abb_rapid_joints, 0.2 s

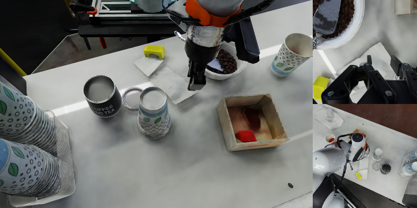R joints 47 5 -31 -147 1 153 108, 438 112 75, 2 -3 -100, 100 -5 2, 38. Camera 745 21 532, -46 -1 -89, 0 100 -2
MoveAbsJ [46.8,5.4,-31.4,-147.4,0.7,153.3,108.2], vmax, fine, tool0;
g_MoveTo 37.5;

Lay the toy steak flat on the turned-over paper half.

MoveAbsJ [46.8,4.4,-29.5,-144.0,1.2,149.8,96.3], vmax, fine, tool0;
g_MoveTo 44.1;
